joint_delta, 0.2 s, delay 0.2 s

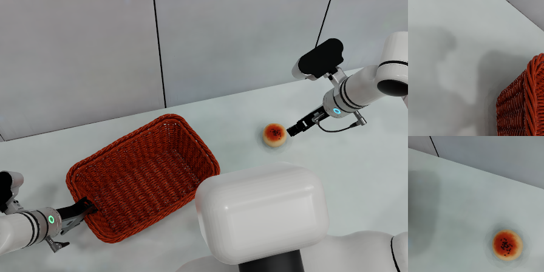R joints 55 53 -158 -100 76 39 35, 394 -242 164, 34 15 -93, 41 -91 0, 62. L joints -35 -52 172 102 -10 -4 -134, 326 239 100, 40 -39 -83, 30 -80 52, 14. Camera -82 93 1012, 50 -12 -86, -23 -97 0

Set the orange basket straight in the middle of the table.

R496512498511492496499500 L414469552461486532495486
